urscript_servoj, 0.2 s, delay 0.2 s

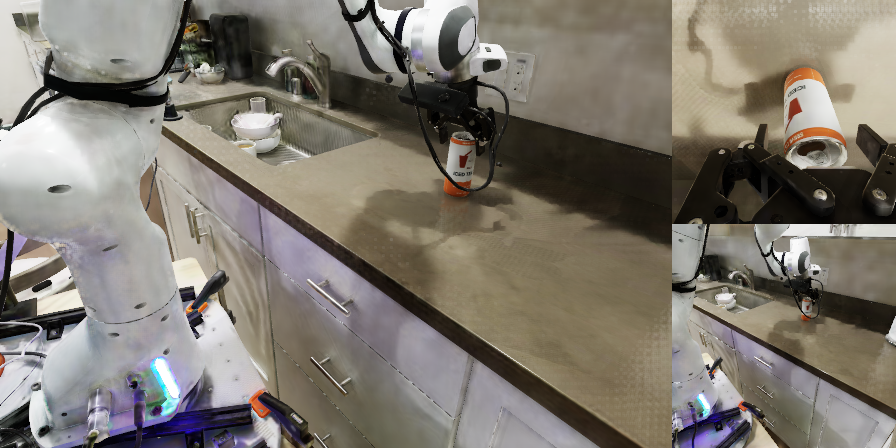R joints -25 23 36 -113 -26 149 19, 676 109 108, 30 3 -95, -15 99 -1, 88. Camera 7 -505 438, 43 74 -51, 86 -51 0
servoj([-0.4325, 0.4018, 0.6196, -1.9763, -0.4550, 2.6038, 0.3394])
rq_move(0)

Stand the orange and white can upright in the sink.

servoj([-0.4232, 0.4428, 0.6168, -1.9325, -0.4653, 2.5930, 0.3396])
rq_move(1)
